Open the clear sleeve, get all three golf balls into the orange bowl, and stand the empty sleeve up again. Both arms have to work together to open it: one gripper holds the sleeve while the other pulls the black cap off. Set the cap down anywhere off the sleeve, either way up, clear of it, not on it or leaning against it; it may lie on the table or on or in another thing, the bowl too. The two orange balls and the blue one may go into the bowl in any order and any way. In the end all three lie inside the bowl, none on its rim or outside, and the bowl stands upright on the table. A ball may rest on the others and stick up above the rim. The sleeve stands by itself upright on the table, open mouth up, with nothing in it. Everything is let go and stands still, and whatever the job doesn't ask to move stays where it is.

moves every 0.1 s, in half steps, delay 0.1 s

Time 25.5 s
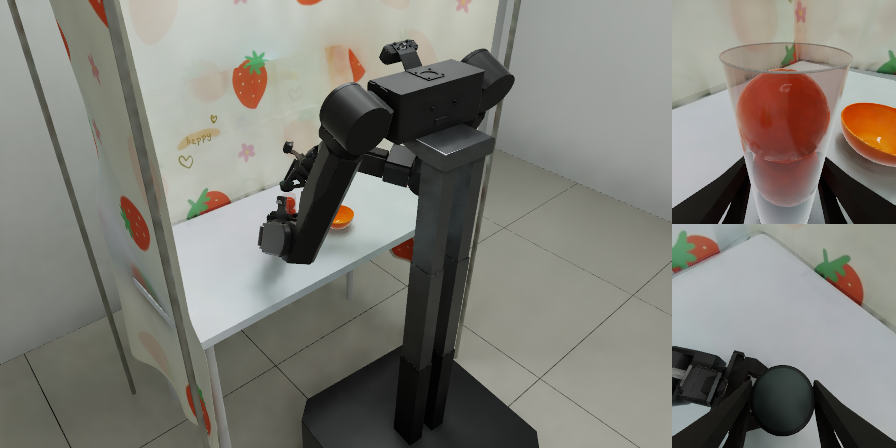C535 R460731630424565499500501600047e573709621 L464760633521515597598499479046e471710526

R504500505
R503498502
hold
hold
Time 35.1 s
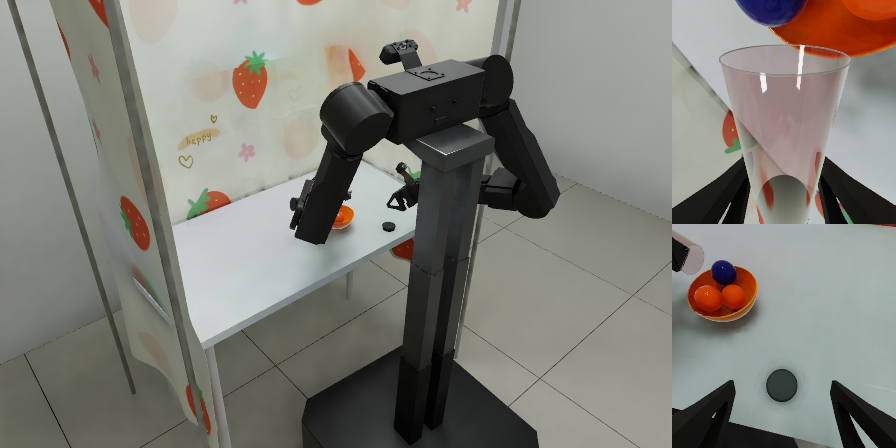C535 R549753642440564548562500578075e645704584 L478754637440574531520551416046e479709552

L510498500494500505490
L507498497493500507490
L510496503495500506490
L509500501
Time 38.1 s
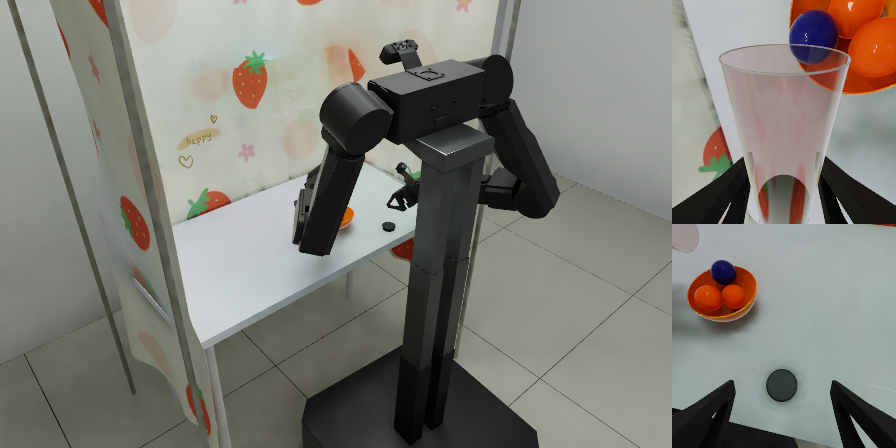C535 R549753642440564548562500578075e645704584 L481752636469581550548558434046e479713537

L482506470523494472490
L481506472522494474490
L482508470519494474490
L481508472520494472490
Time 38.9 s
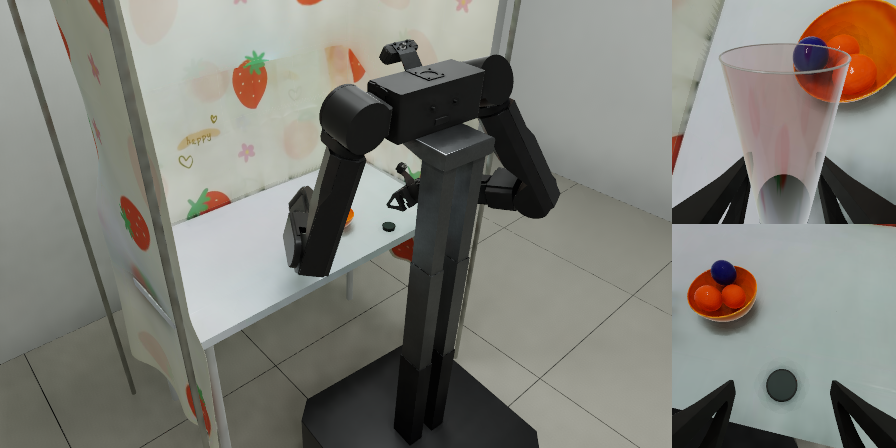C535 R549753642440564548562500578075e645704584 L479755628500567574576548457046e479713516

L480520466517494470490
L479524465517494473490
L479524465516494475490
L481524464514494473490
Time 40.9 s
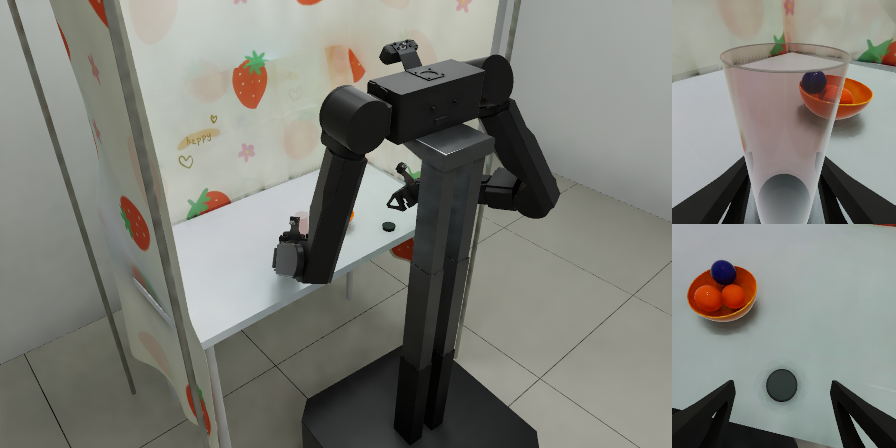C535 R549753642440564548562500578075e645704584 L475767615520515597598498480046e480713509

L501500508
L503500510
L503500507
hold
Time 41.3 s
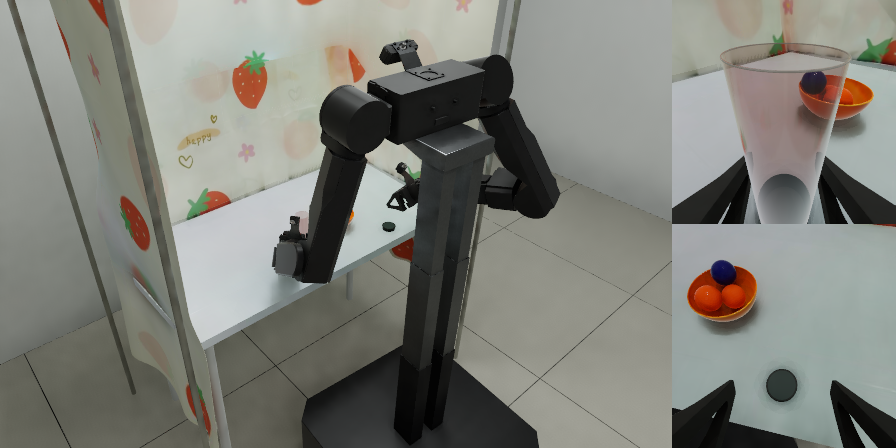C535 R549753642440564548562500578075e645704584 L475767616520515597598499480046e480713510

hold
L500500500500500500540
L500500500500500500540
L500500500500500500536
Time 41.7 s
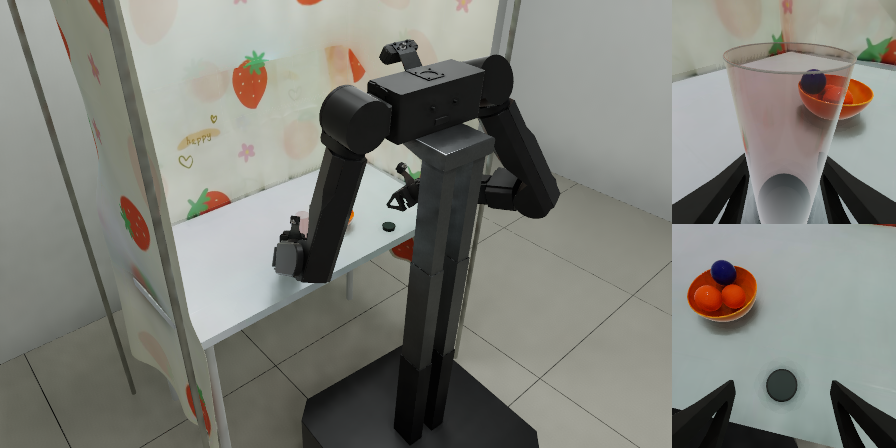C535 R549753642440564548562500578075e645704584 L475767615520516597598499479070e479713510

L499496502500500500516
L499496502
L499494502
L499494502
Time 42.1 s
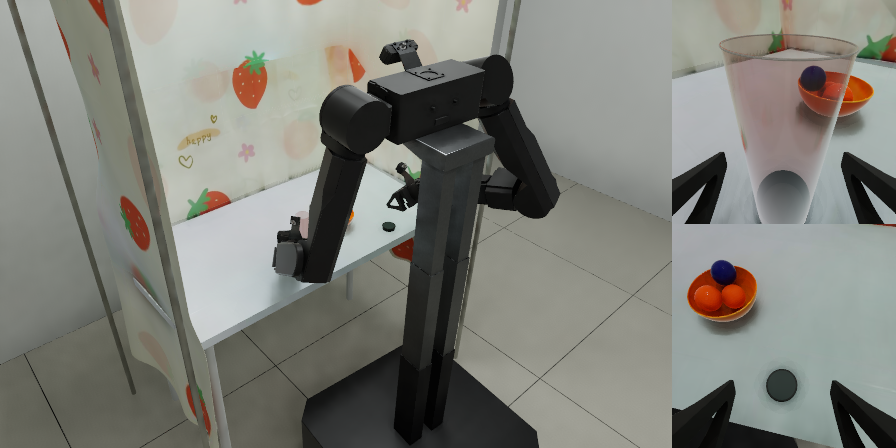C535 R549753642440564548562500578075e645704584 L475767616521516596598499479085e480713510

L499494502
L499494502
L499496502
L496490482
L491484464
L483472438
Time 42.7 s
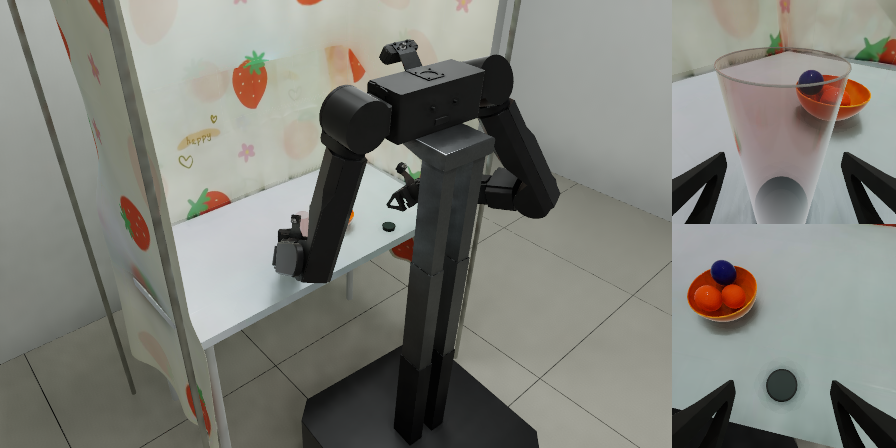C535 R549753642440564548562500578075e645704584 L476764616522514597598499478085e480712507

L474474412
L477448426
L484420454
L491414479
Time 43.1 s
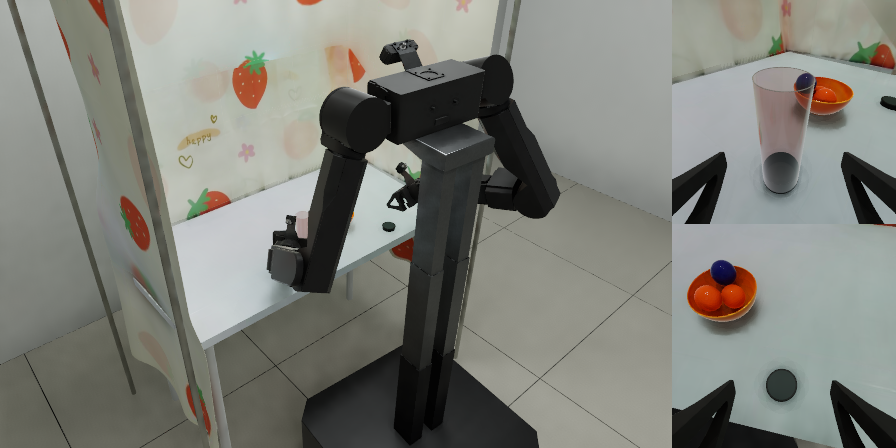C535 R549753642440564548562500578075e645704584 L473756604521518596598497479085e480709495

L493430483
L495468484
L496492485
L495506486
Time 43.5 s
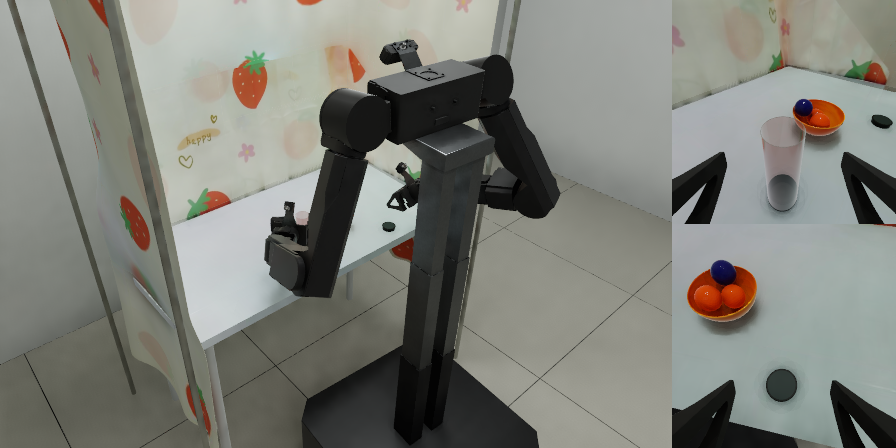C535 R549753642440564548562500578075e645704584 L473746603521515597598499479085e481707490

L495506486
L495506486
L495506486
L495504489
L495502494
hold
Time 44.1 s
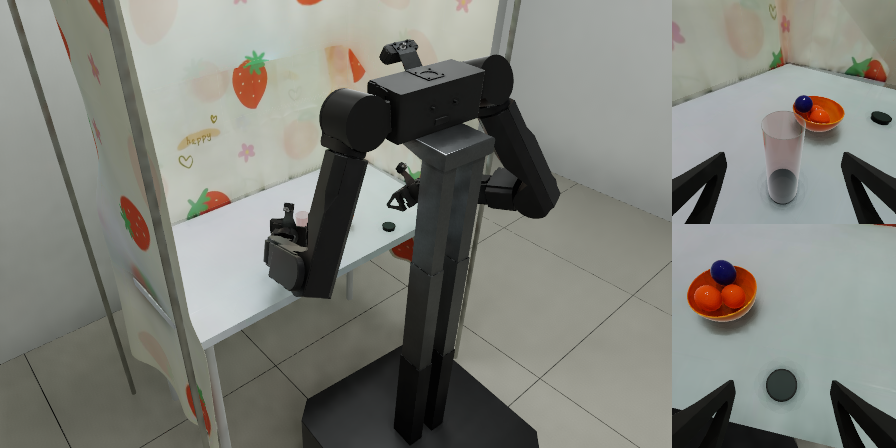C535 R549753642440564548562500578075e645704584 L472747602521516596598499479085e480707489

hold
hold
hold
hold
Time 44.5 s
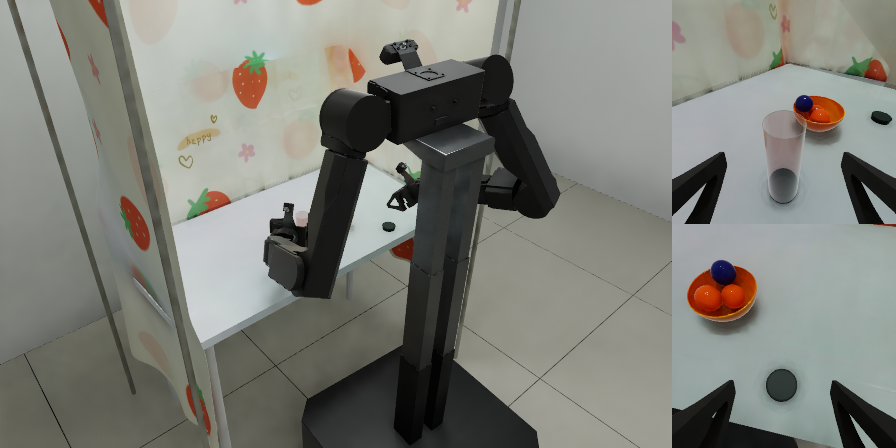C535 R549753642440564548562500578075e645704584 L472747602521516596598499479085e480706489

hold
hold
hold
hold
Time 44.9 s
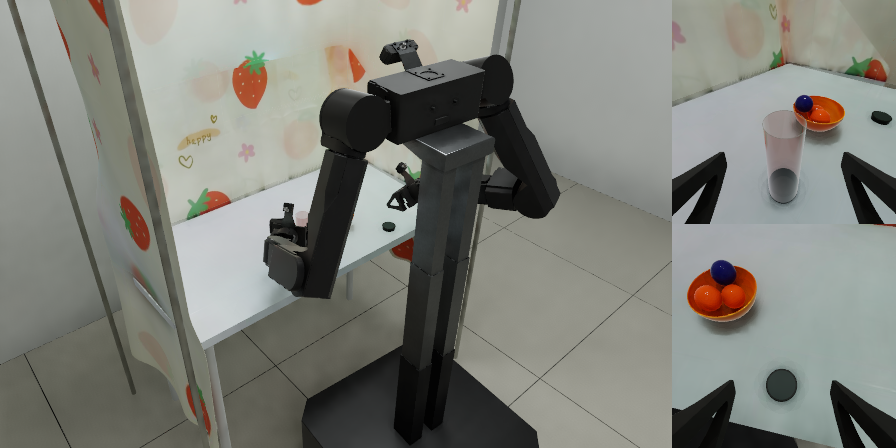C535 R549753642440564548562500578075e645704584 L472747602521516596598499479085e480706489

hold
hold
hold
hold
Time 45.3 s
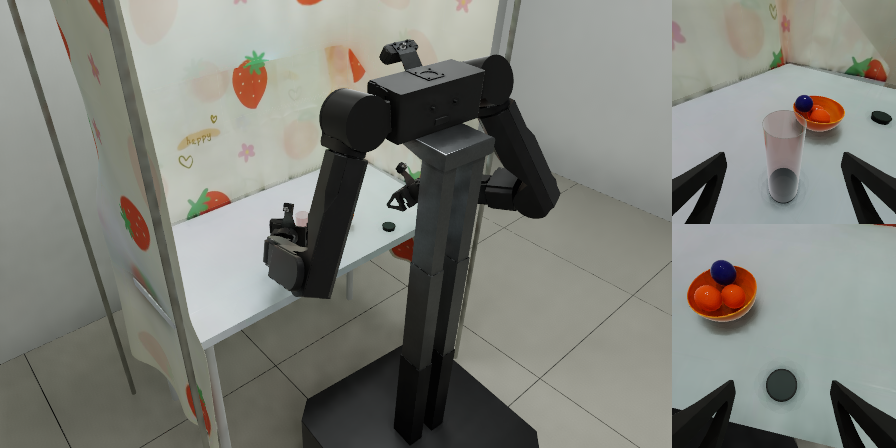C535 R549753642440564548562500578075e645704584 L472747602521516596598499479085e480706489

done
